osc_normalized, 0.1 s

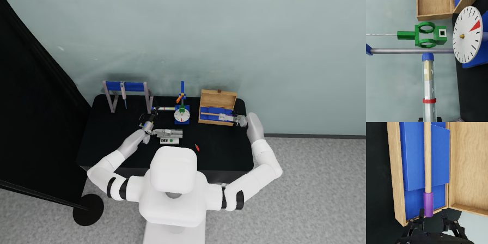R 629 -338 91, 62 21 -75, 78 -8 62, 29. L 600 182 152, 96 -27 -10, -11 0 -99, 24. Camera -157 -39 1333, 49 3 -87, 8 -100 1

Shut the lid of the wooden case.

[0.019, 0.065, 0.091, 0.114, -0.047, -0.131, 0.01, 0.000, 0.000, 0.000, 0.000, 0.000, 0.000, 0.86]
